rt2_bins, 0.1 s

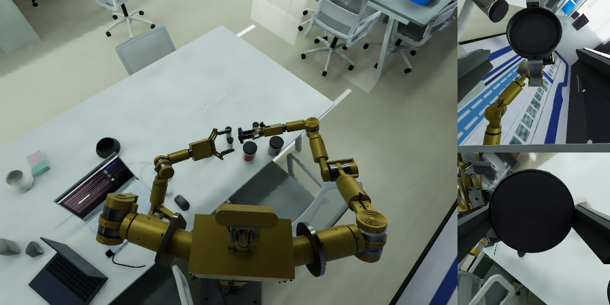R 544 13 291, -10 96 -26, 72 -12 -68, 83. L 500 47 321, 49 -85 -20, 67 23 70, 89. Camera -179 43 1423, 48 2 -88, 5 -100 1

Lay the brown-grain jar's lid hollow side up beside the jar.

0 128 128 128 128 128 128 135 132 125 122 130 130 128 0
